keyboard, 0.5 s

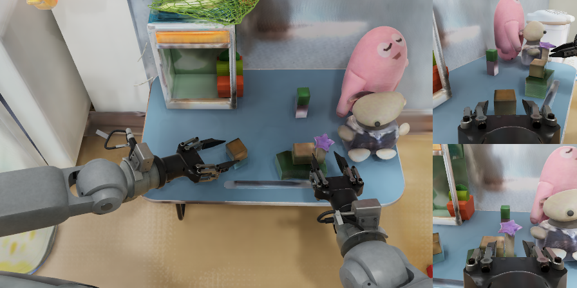R 185 774 468, -8 34 94, 100 0 8, 45. L -19 813 511, 81 36 46, 49 0 -87, 60. Camera 870, -5 84 55, 100 6 0

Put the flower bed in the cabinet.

R> a1 f3 w10 x45 L> d8 f5 w5 x52
